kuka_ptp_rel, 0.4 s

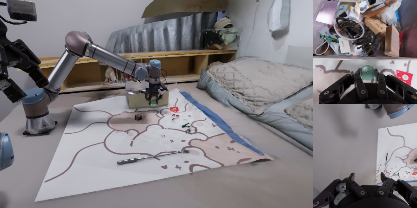R joints 45 -126 110 -95 -70 -41, 379 -371 421, 48 0 -88, 1 100 0, 88. L joints 90 -51 77 -115 -79 83, 710 487 57, -3 17 -98, 99 13 -1, 50. Camera 570 -731 522, 12 93 -36, 99 -13 0

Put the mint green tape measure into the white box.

L: PTP_REL {A1 -0.32, A2 -1.36, A3 -1.40, A4 2.82, A5 -0.01, A6 -0.33}
L: GRIP(10.2)
